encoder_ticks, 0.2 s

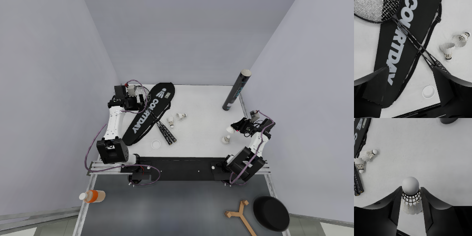R joints -47 65 42 -34 -55 -17, 252 -370 147, 80 36 -48, 11 -88 -46, 33. L joints 7 83 76 -44 20 1, 360 294 209, 64 -25 -72, -12 -97 23, 86. Camera -172 45 965, 51 -2 -86, 0 -100 2
1509,2785,2526,1660,1425,1852,33,2129,2990,2910,1547,2277,2063,86

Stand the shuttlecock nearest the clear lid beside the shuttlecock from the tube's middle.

1338,2735,2422,1790,1296,1613,23,2129,2990,2910,1547,2277,2063,86
